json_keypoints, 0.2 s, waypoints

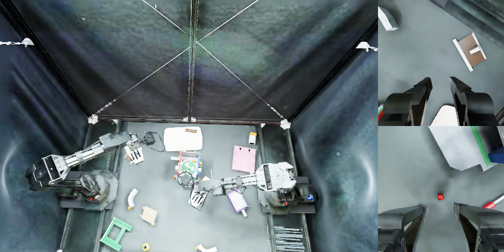R -21 -70 46, 0 -2 -100, 82 -57 1, 37. L 146 268 170, 0 0 -100, 87 50 0, 23. Camera -212 12 1254, 44 -1 -90, 2 -100 2
{"right": {"points": [-20.3, -67.5, 166.2, -44.1, -53.5, 46.0, 3.0, -85.9, 46.5]}, "left": {"points": [146.0, 268.2, 289.6, 164.6, 279.3, 169.6, 127.0, 257.5, 169.6]}}

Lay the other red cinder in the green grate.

{"right": {"points": [-20.1, -70.7, 154.2, -44.4, -55.8, 34.1, 3.4, -88.5, 34.4]}, "left": {"points": [146.3, 268.0, 289.9, 164.8, 279.0, 169.8, 127.2, 257.4, 169.9]}}
